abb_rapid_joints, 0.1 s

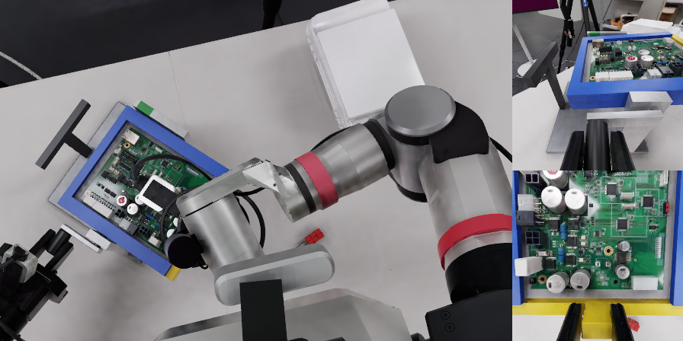R joints -76 -26 79 -113 -45 85 -29, 229 51 196, 16 15 -98, 69 -73 0, 24. L joints 9 24 17 -87 -70 -63 17, 257 285 156, 64 -67 -37, -72 -69 0, 22. Camera 124 -9 1177, 17 -4 -98, -23 -97 0
T_ROB_R: MoveAbsJ [-76.0,-26.4,78.8,-113.3,-45.5,85.2,-28.9], vmax, fine, tool0;
T_ROB_R: g_MoveTo 23.8;
T_ROB_L: MoveAbsJ [9.0,24.4,17.2,-86.5,-69.7,-63.2,16.6], vmax, fine, tool0;
T_ROB_L: g_MoveTo 22.0;

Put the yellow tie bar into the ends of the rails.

T_ROB_R: MoveAbsJ [-76.0,-26.4,78.7,-113.2,-45.2,85.0,-28.9], vmax, fine, tool0;
T_ROB_R: g_MoveTo 0.0;
T_ROB_L: g_MoveTo 0.0;
